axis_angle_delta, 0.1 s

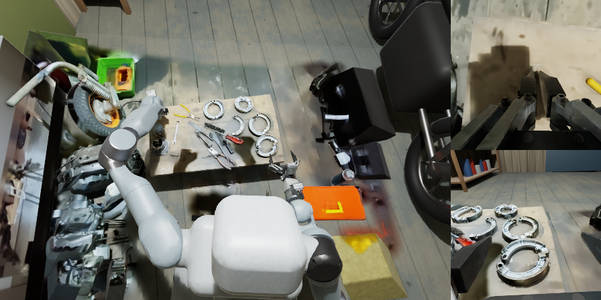R 422 -199 163, 96 16 -24, 17 -99 1, 101. L 679 439 18, 35 12 -93, 31 -95 0, 7. Camera 39 56 1208, 34 1 -94, 4 -100 0

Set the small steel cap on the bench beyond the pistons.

left position: 0.0 0.1 0.0; rotation: -0.31 -0.68 -0.66 0.1; gripper: 3.0
